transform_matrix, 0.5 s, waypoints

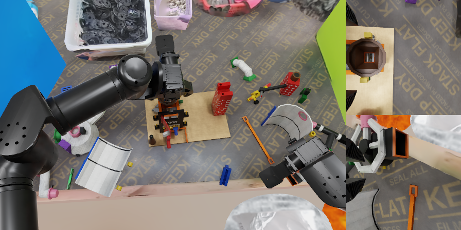R 376 -407 80, 25 -43 -87, 87 49 0, 26. L 561 15 129, 26 3 -96, 12 -99 0, 94. Camera 146 3 873, 42 0 -91, 0 -100 0
right matrix: -0.427 0.870 0.246 0.376 0.758 0.493 -0.428 -0.407 -0.493 0.003 -0.870 0.080; gripper: 0.026
left matrix: 0.957 0.125 0.263 0.561 0.121 -0.992 0.031 0.015 0.265 0.003 -0.964 0.129; gripper: 0.094

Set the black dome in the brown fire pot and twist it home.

right matrix: -0.430 0.871 0.239 0.379 0.759 0.492 -0.428 -0.415 -0.490 -0.003 -0.872 0.064; gripper: 0.027
left matrix: 0.957 0.125 0.263 0.561 0.121 -0.992 0.031 0.015 0.265 0.002 -0.964 0.129
